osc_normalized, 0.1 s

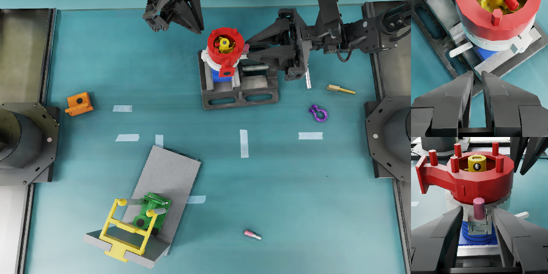R 179 -90 131, -7 100 -2, 100 7 -2, 25. L 229 24 136, -35 -55 -76, -86 50 3, 7. Camera -142 2 673, 23 2 -97, -1 -100 -2

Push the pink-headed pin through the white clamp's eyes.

[-0.001, -0.081, 0.011, -0.002, 0.003, -0.006, 0.34, 0.000, 0.000, 0.000, 0.000, 0.000, 0.000, 0.82]
